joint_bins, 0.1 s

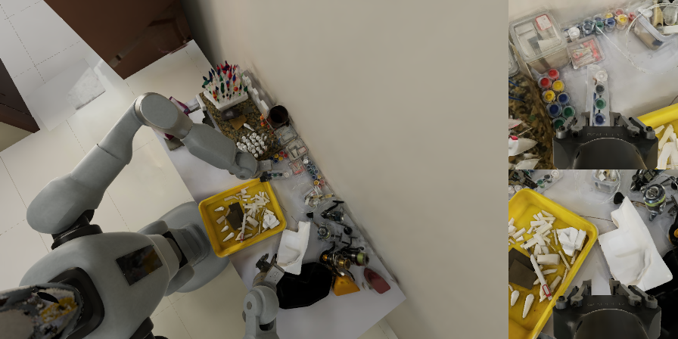R joints 34 15 -93 130 122 -42 45, 359 -250 162, 29 10 -95, 34 -94 0, 29. L joints -21 -66 99 -81 -123 22 -23, 575 38 36, 36 -22 -91, -50 -86 1, 33. Camera 409 -52 1141, 10 14 -99, 83 -56 0

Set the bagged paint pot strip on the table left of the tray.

128 128 128 128 128 128 128 74 129 127 128 130 128 128 129 86
